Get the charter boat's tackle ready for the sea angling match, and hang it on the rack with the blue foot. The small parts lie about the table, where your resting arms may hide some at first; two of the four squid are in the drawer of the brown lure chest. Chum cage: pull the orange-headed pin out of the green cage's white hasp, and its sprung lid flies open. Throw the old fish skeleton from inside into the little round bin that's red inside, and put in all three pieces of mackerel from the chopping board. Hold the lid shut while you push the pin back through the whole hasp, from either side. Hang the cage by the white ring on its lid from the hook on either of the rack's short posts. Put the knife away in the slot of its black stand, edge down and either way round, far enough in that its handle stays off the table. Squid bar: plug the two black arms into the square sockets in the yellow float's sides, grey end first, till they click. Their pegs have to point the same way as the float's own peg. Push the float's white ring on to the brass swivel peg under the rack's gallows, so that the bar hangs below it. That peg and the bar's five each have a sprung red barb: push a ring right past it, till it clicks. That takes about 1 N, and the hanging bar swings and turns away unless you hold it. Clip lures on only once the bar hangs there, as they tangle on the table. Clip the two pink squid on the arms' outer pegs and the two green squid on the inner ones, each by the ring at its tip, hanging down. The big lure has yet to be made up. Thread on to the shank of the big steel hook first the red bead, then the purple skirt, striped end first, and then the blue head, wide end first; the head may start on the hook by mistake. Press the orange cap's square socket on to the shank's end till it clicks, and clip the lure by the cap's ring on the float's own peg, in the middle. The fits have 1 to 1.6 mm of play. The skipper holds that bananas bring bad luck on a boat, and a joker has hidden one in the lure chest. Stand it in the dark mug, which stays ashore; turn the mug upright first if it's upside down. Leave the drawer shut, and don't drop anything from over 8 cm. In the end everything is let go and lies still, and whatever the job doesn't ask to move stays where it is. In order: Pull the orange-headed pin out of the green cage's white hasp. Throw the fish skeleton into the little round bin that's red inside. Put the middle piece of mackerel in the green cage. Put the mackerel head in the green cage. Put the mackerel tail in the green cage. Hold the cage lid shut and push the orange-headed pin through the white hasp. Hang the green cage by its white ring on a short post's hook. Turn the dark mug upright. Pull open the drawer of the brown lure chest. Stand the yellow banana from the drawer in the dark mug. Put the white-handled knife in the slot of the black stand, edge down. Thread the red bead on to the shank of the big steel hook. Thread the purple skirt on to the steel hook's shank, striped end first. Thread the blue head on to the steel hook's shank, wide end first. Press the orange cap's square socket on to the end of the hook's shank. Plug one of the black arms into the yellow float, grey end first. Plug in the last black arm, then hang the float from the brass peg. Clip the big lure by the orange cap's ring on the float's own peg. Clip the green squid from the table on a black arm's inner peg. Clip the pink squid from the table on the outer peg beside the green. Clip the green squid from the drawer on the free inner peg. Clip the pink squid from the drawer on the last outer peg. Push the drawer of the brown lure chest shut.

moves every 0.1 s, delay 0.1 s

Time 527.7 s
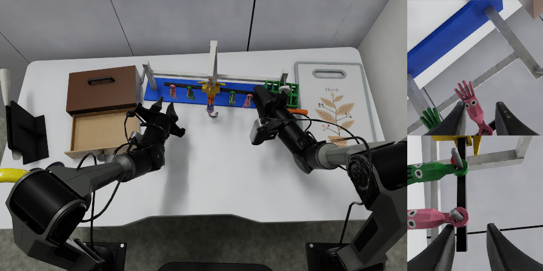C566 R529666354445503583509401509029 L464677353505538592423443528026

R500512500495500495500 L499496496
R500513500494500495500 L499497496
R503513496494500495500 L498497496
R506513492494500495500 L498497496
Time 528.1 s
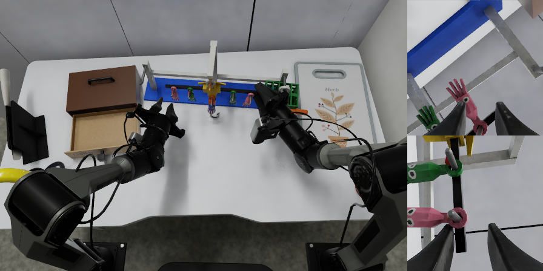C566 R529666354445502583509401508029 L464677353505538592423443527026

R509513486493500494500 L498497496
R512513481493500494500 L499497496
R514513479493500494500 L499497497
R515513478493500495500 L499498497
